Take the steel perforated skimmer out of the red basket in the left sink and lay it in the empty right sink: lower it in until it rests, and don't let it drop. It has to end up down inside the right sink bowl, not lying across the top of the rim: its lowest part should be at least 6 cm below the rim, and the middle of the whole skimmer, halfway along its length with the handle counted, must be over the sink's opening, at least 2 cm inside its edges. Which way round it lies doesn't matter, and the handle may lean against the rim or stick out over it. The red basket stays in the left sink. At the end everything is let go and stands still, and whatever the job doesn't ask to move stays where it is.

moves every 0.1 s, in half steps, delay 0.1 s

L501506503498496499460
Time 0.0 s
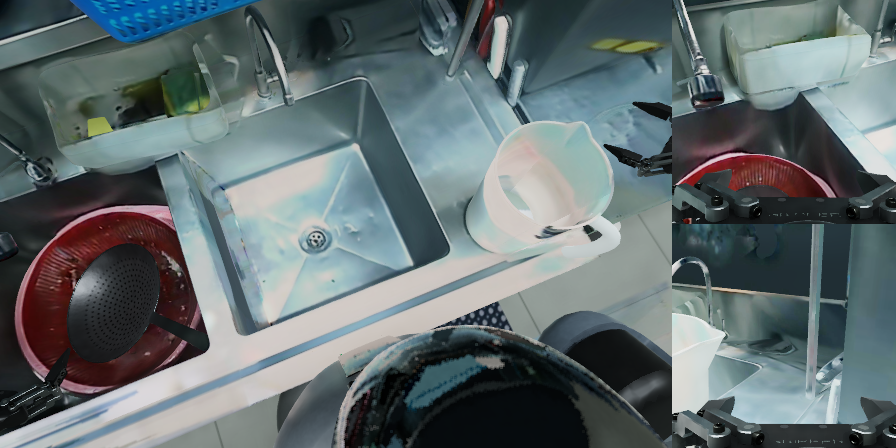C572 R618669350426526562564501577103e634667224 L385671257504559580600503494104e439638127

L503510504496492500460
L511522510491486500464e504468491
L514532516489480499483e500460491
L522548518483474498493
L526552524481470497500
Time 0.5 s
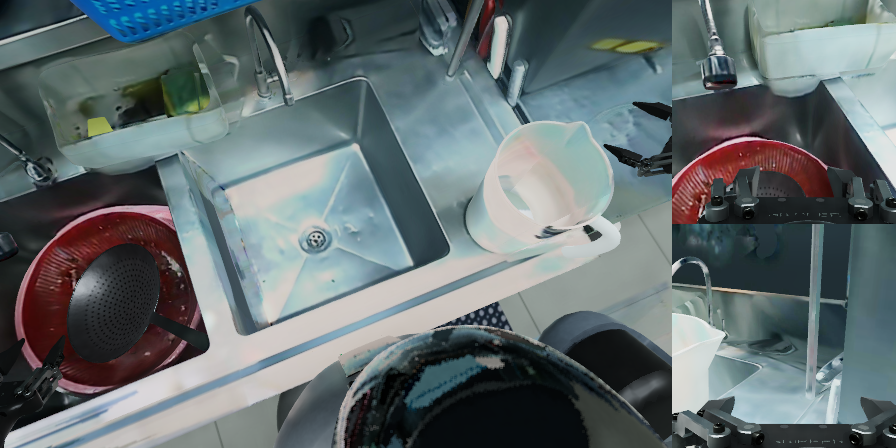C572 R618669350426526562564501577103e634667224 L384676259491565576600503509059e438633126

L532556525479470497500e439402515
L532560520478470494500e420424532
L530558521479468492500
L528558525481468493500
L528562525484468492500e385482584
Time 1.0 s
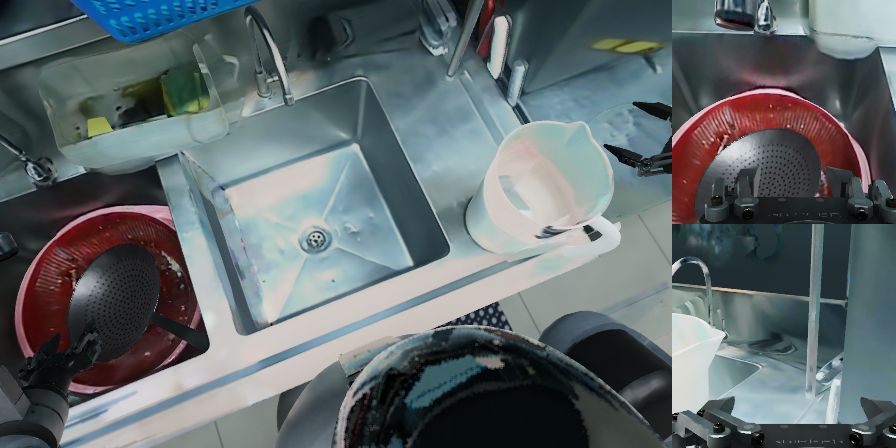C572 R618669350426526562564501577103e634667224 L389690264473578557591502541057e420620134

L527566522487466491500e384478599
L526580511487466491500
L525586512489464490500
L521594508491462491500
L519594507492462494500
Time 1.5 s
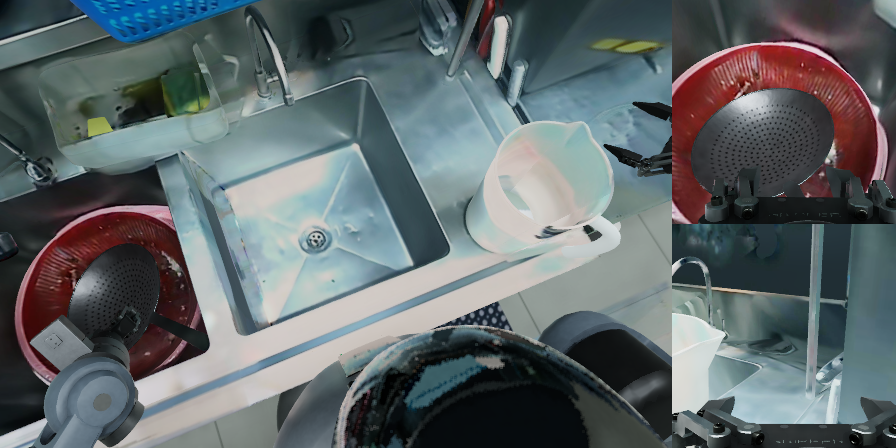C572 R618669350426526562564501577103e634667224 L396709269463585538572500569057e393619162

L521596503491462491500
L517594506493464492500
L511582505495468493500
L510570503495472493500
L503546504497480496500e492496574
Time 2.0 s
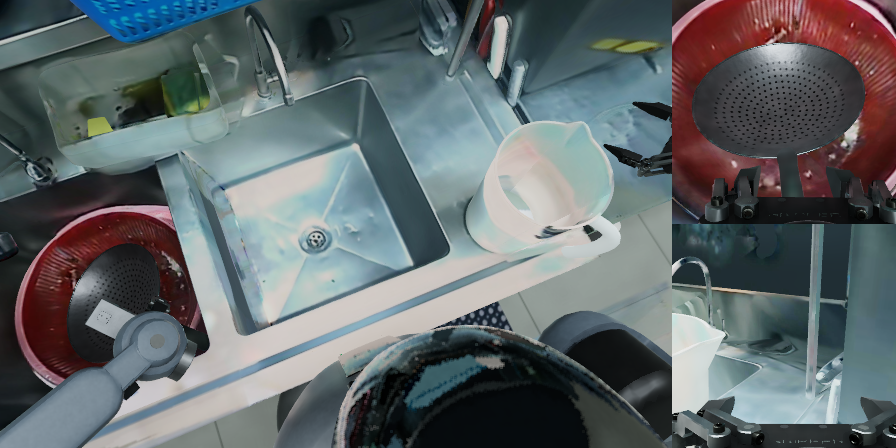C572 R618669350426526562564501577103e634667224 L402731271461590520546500589057e381622194

L500528504498490499500e495488555
L495510506
L498504504
hold
hold
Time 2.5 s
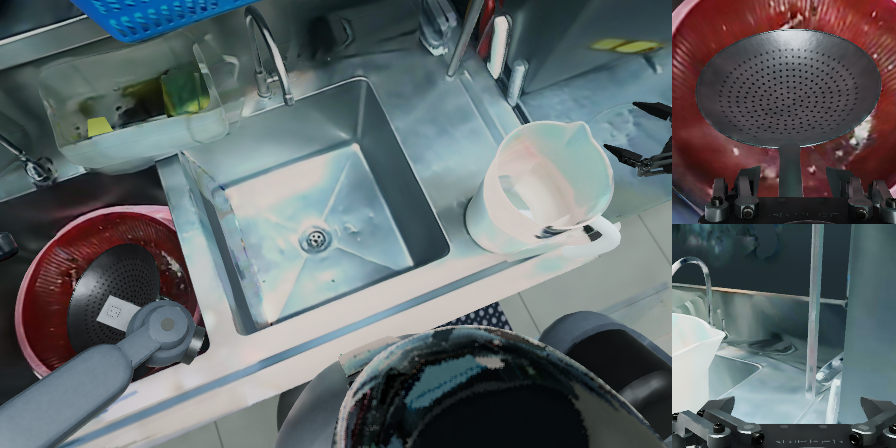C572 R618669350426526562564501577103e634667224 L402737271460590516539501592057e380622205

hold
L497516501
L496530500502498501500
L491560496
L490582497
L487580494497498501500
L487566494e506514547
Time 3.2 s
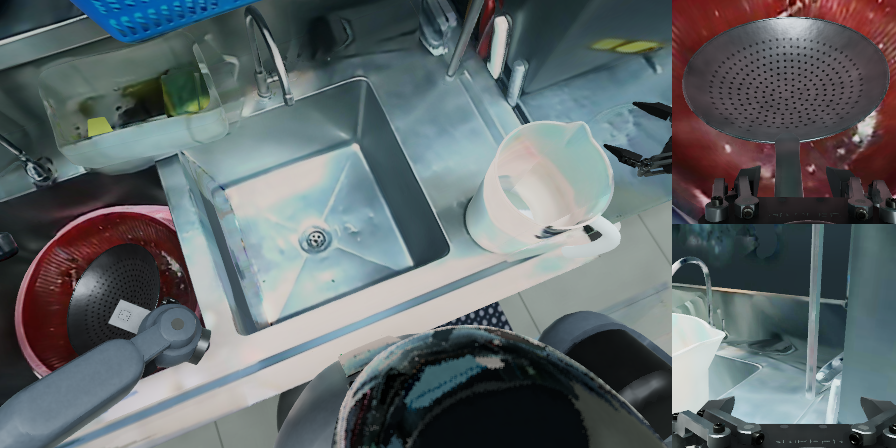C572 R618669350426526562564501577103e634667224 L401749272460590517539500592057e380626211

L490544497e503502539
L491524500
L495510502502498501460
L498504499500498500460
L501500498500500500460
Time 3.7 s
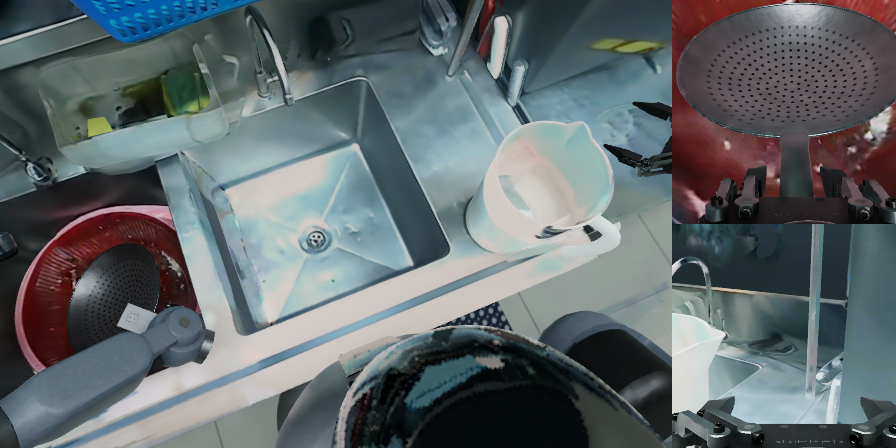C572 R618669350426526562564501577103e634667224 L400758272460590516538500593038e381628218

L500500500500500500471
L500500500500500500471
L500500500500500500471
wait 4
L500490500
L499478502500502500490
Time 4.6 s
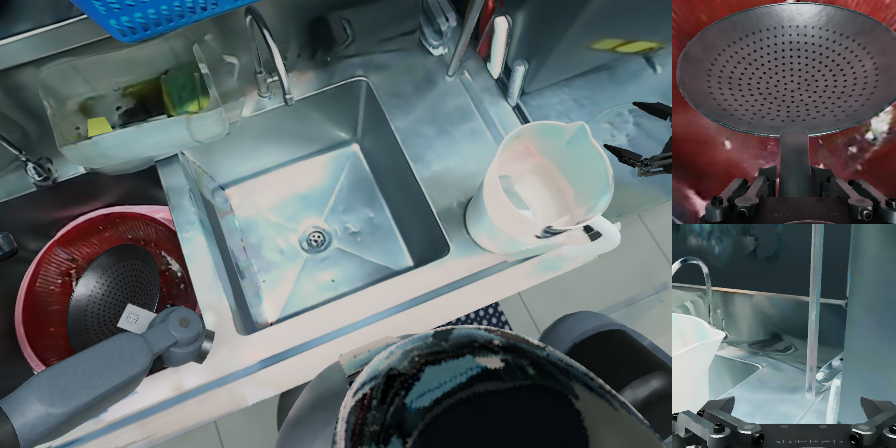C572 R618669350426526562564501577103e634667224 L400758271460590516538500593029e381627217

L496452505503504504490
L495432506504506506490
L496416505504512506490
L495406506505516507490
L491396505507522508490
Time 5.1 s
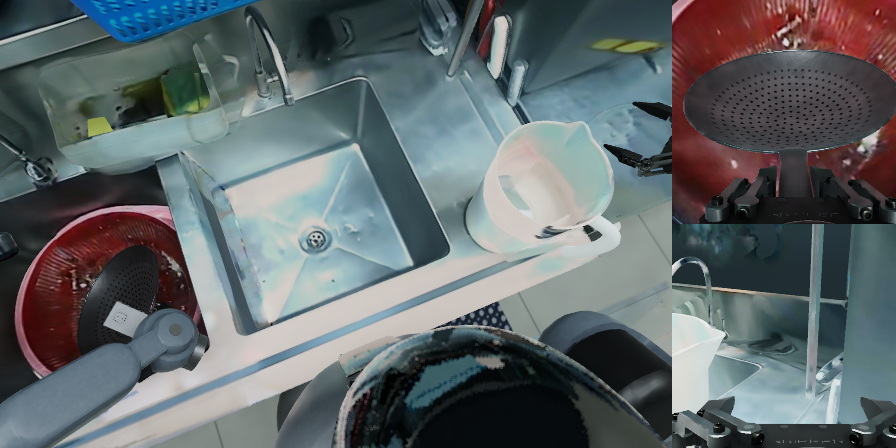C572 R618669350426526562564501577103e634667224 L397743271457588520544501590029e380622207

L490390506507530508490
L489388504509532509490
L489388504510534507490
L493394501510534507490
L493396505513534509490
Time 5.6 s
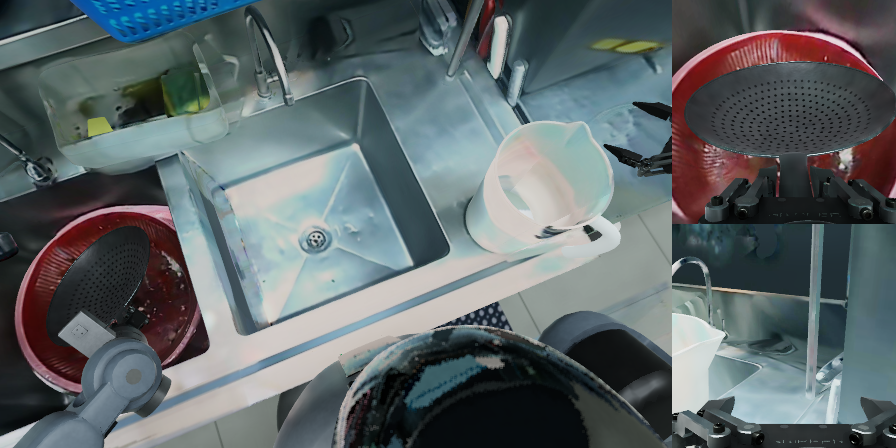C572 R618669350426526562564501577103e634667224 L393717270458583536568502574029e389621170

L502410505514534507490
L508424502514534507490
L513434497512534508490
L516440495512534508490
L515442496513534506490e574462440
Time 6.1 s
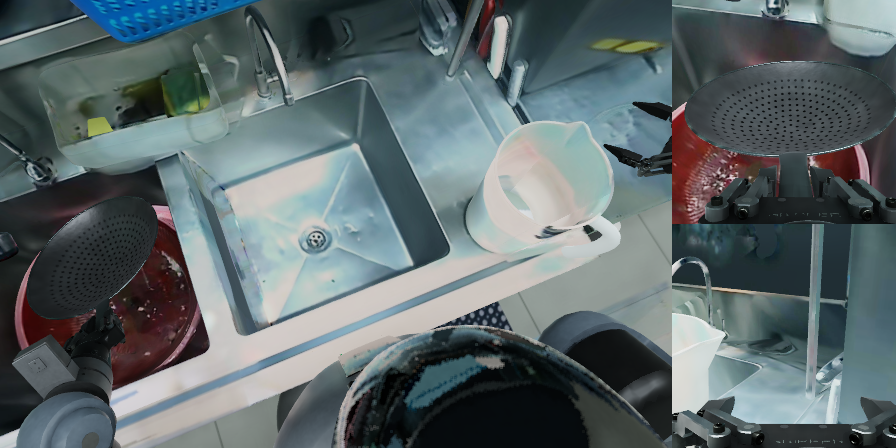C572 R618669350426526562564501577103e634667224 L394697270469576557588501548029e412628140

L514444494513534504490e563444453
L511450492511532505490
L504452493509526504490
L502464496508518502490e524454487
L499476497505510503490e511446496
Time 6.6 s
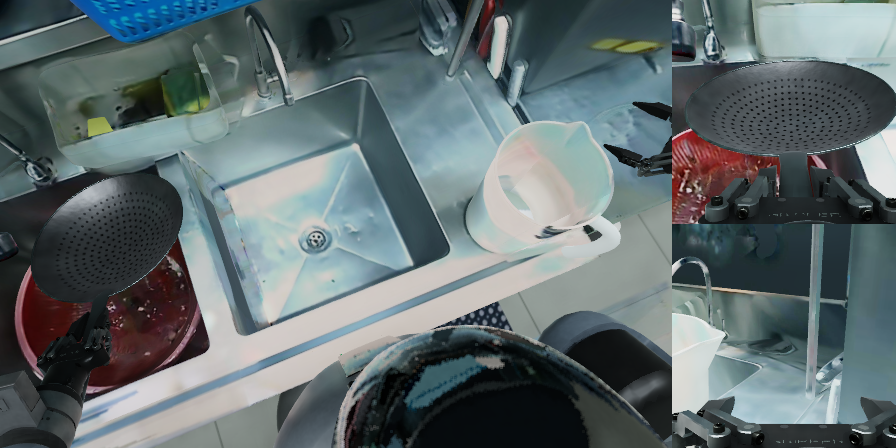C572 R618669350426526562564501577103e634667224 L398685270486569571598500520029e427621129

L497490496
L497494501
L498494504
L498494504
L498494504
L500494504
L500494504
L500494504
L500494504
L500494504
L501496503
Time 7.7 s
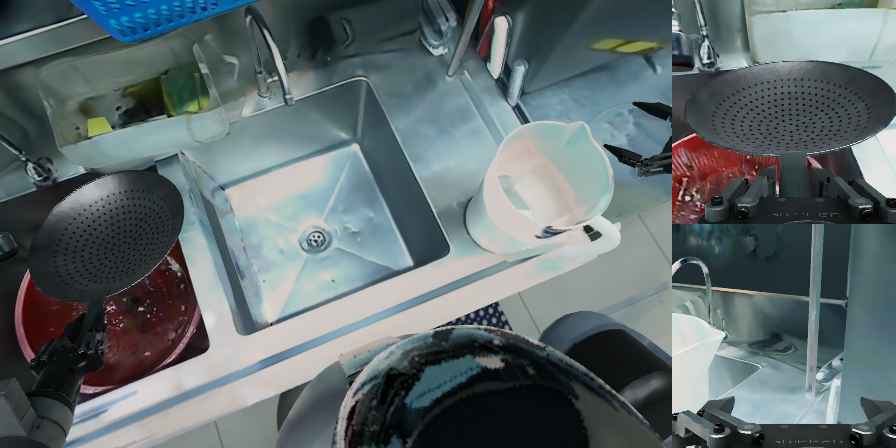C572 R618669350426526562564501577103e634667224 L398683269487568572599501517029e428615129

L499496502
hold
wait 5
L509500504501506498490
L518500509501510498490
L539500521502518501490
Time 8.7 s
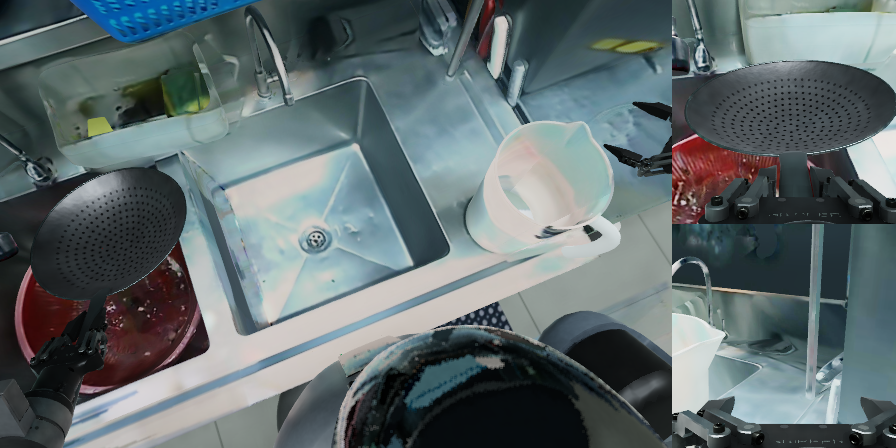C572 R618669350426526562564501577103e634667224 L399683270489568573599500515029e427615129

L558502531502528501490e463486520
L578502541500538500490e450490529
L584504541500540500490
L587504545500538500490
L591506547500536500490
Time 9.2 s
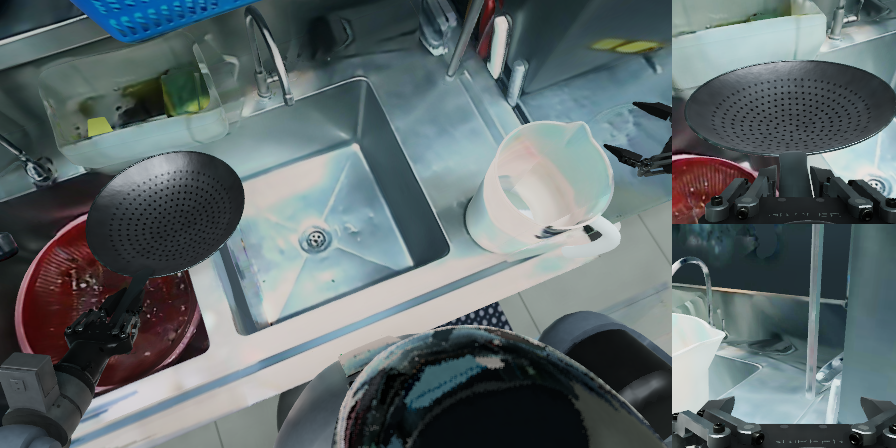C572 R618669350426526562564501577103e634667224 L415682279510566574599501486029e416614137

L600508551498530499490
L607512555496524500490
L616518555493520501490
L621522553492518503490
L607542537487512503490
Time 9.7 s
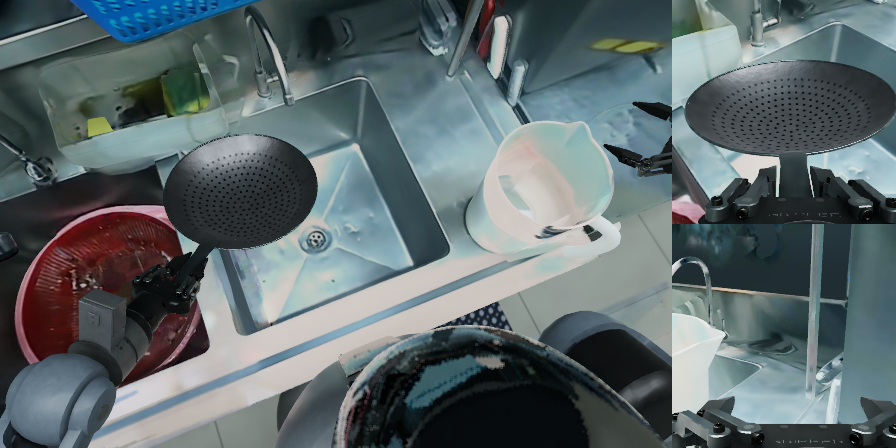C572 R618669350426526562564501577103e634667224 L440685294525569568594501465029e395617159

L592558521484508505490
L570590494480504508490
L558610477479502507490
L542626469475498506490
L529628472477498506490e488506630
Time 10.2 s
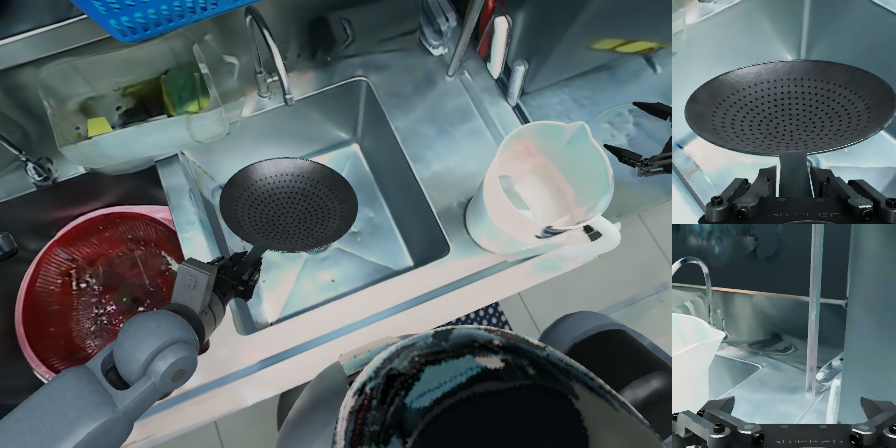C572 R618669350426526562564501577103e634667224 L459705297523580556592501462029e381622193

L513632478481498506490e495502620
L500628482485500508490
L493616488488500507490
L496606485489500504490e510520574
L496582489495500502490e510506565
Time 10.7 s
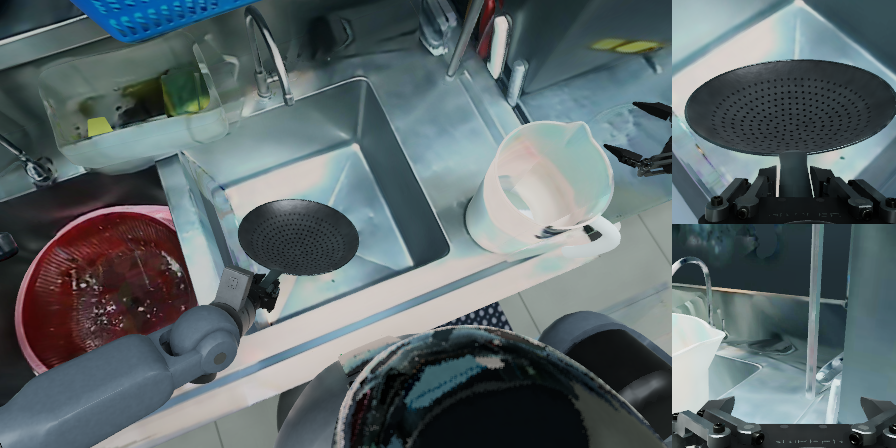C572 R618669350426526562564501577103e634667224 L462735293518587545593500463029e381627217

L494564490
L496544494
L500538491e510498543
L502526492e510488547
L500516496
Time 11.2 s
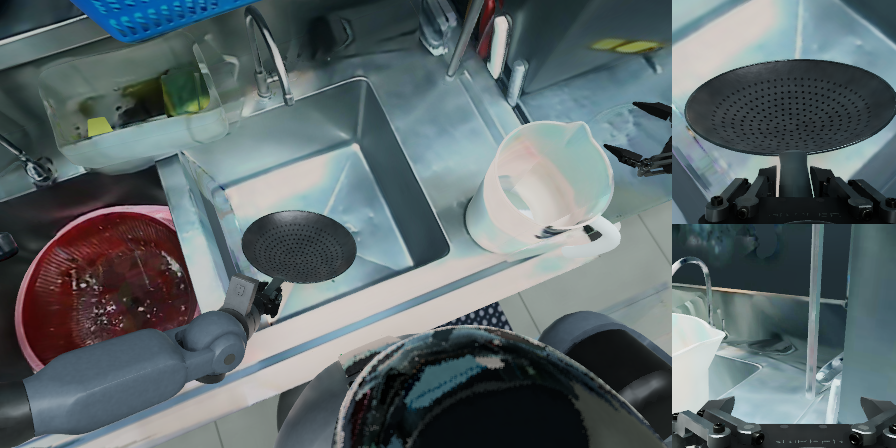C572 R618669350426526562564501577103e634667224 L461748291518588544593499464029e383628228

L498510495
L499508493e503498513
L500508491e503498513
L499506493
L500506491
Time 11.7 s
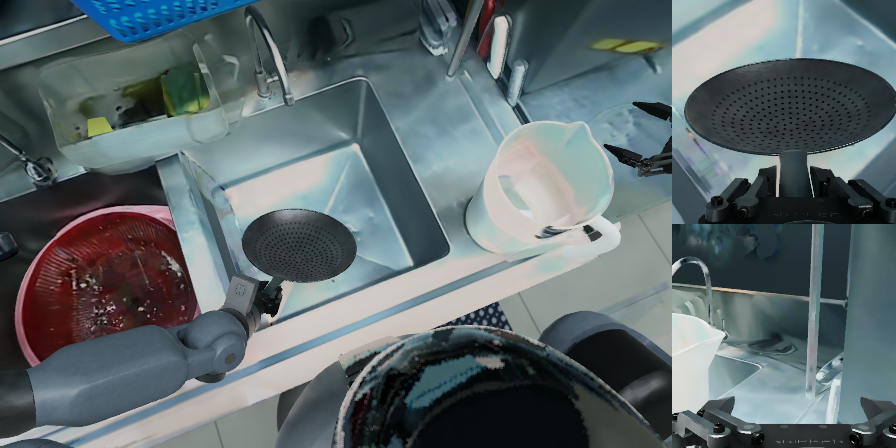C572 R618669350426526562564501577103e634667224 L461749292518588545593500463029e384626232

L500506491
L502506492
L502506492
L500506491
L500506491
L500506491
L500506491
L500506491
L501506494
L500504496
L500502496
L500502496
L500502496
L502502496
L502502496
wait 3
L501502498499500502523
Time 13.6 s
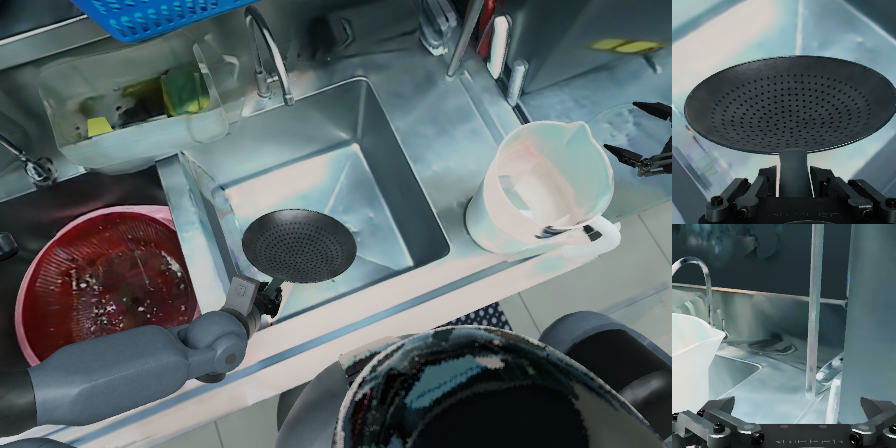C572 R618669350426526562564501577103e634667224 L461749291518588544593500463029e384627232

L501500498499500502523
L502498501500500500519
L501498503500500500506
hold
L500498504
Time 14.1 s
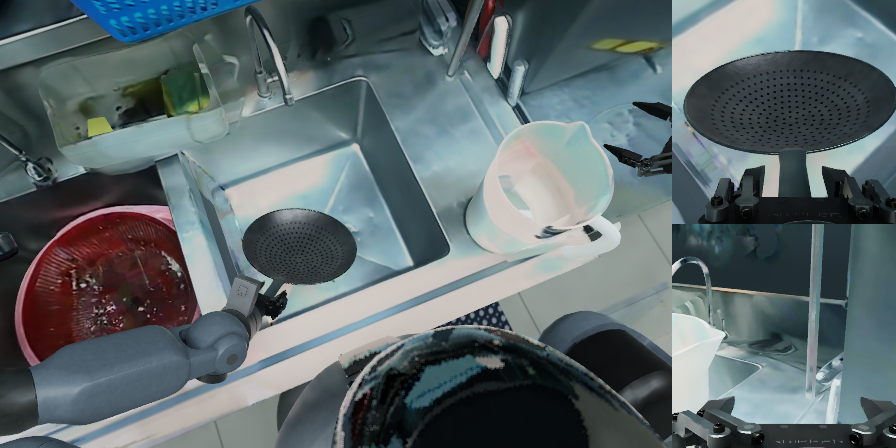C572 R618669350426526562564501577103e634667224 L461750290517589543593500463050e384626232

L500498504
L500488504
L500480504
L499448506
L499422506503500499500e490450471
L505392512506500496500e488442452
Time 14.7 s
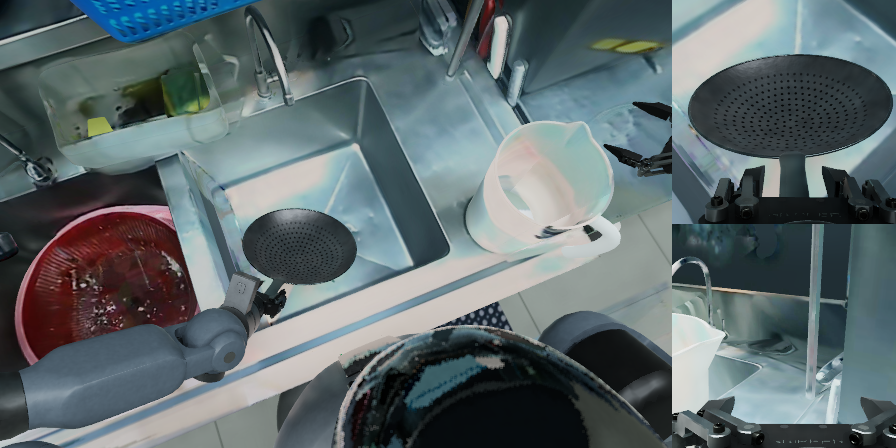C572 R618669350426526562564501577103e634667224 L461743291517589543593500463050e383623230

L505382507506500496500
L508376511506500496500
L508378511506500496500
L506408510507502499500
L506440505
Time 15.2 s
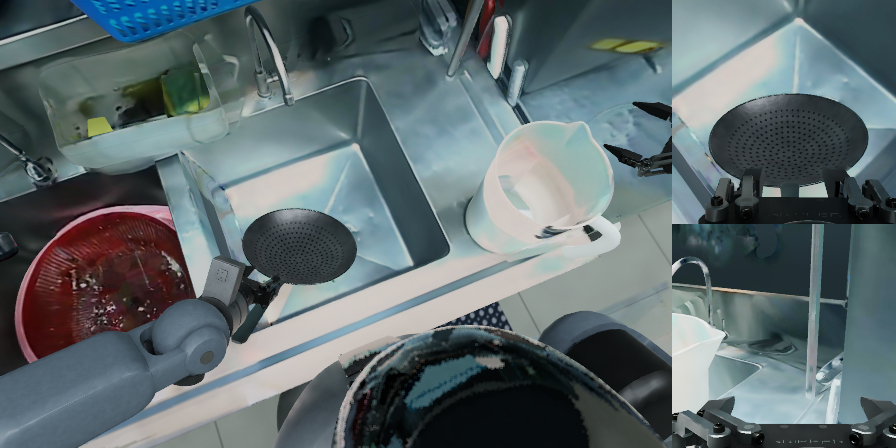C572 R618669350426526562564501577103e634667224 L461715293518587546593500463050e381611216

L504472502
L500488504
hold
hold
hold
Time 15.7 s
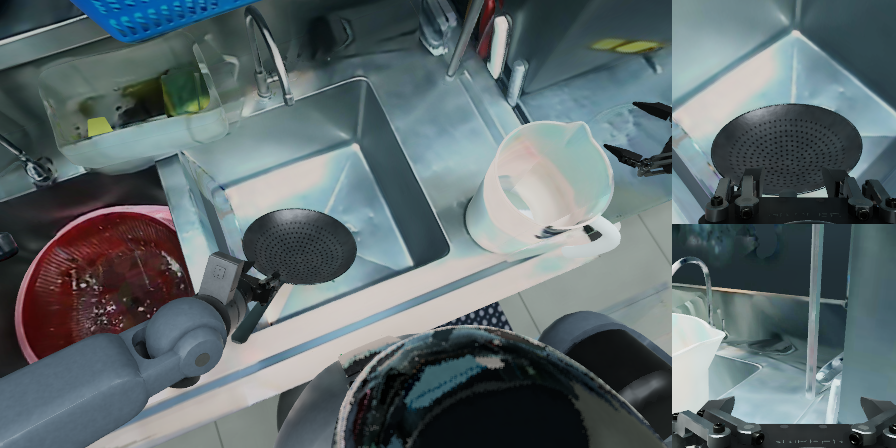C572 R618669350426526562564501577103e634667224 L462710293519586547593501462050e380609213

hold
hold
hold
hold
hold
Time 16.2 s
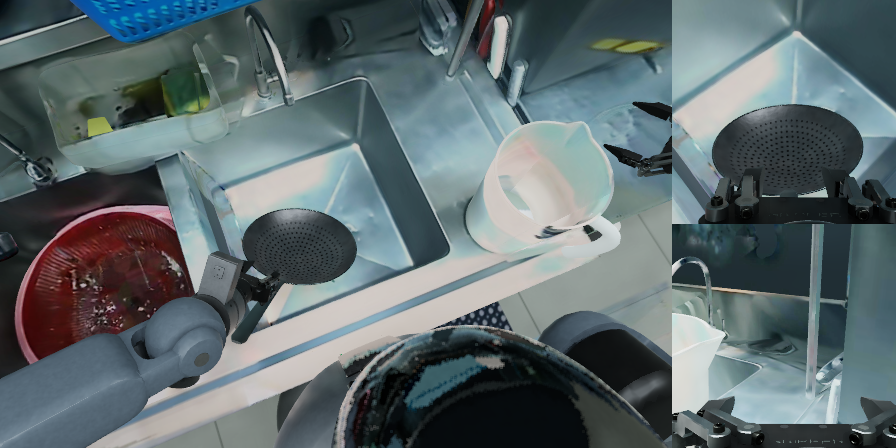C572 R618669350426526562564501577103e634667224 L462710294518586547593501463050e380609212

hold
hold
hold
hold
hold
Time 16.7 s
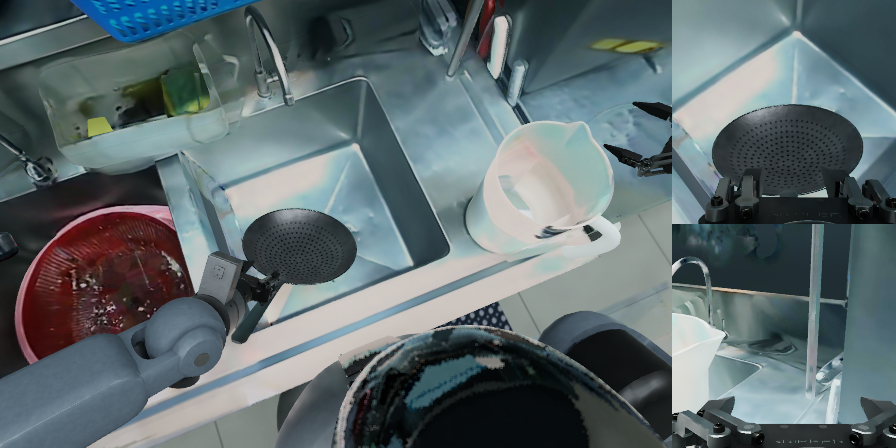C572 R618669350426526562564501577103e634667224 L462710294518586547593501463050e380609212

done
